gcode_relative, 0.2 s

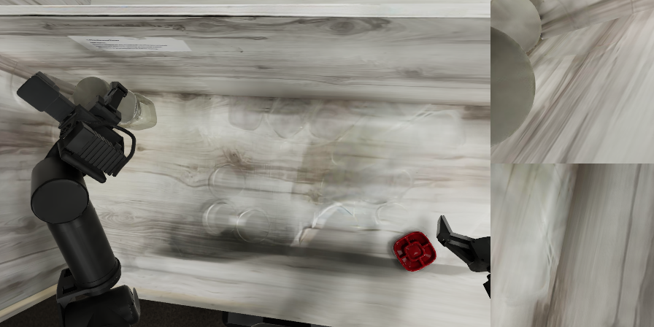R 259 -342 150, 79 19 -59, 25 -97 2, 107. L 431 458 229, 51 49 -71, 70 -72 0, 107. Camera 312 30 842, 1 14 -99, 7 -99 -14

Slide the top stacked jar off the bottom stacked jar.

T2 G91 G1 X4.3 Y4.2 Z-1.3 A0.0 B0.0 C0.0 S106.2
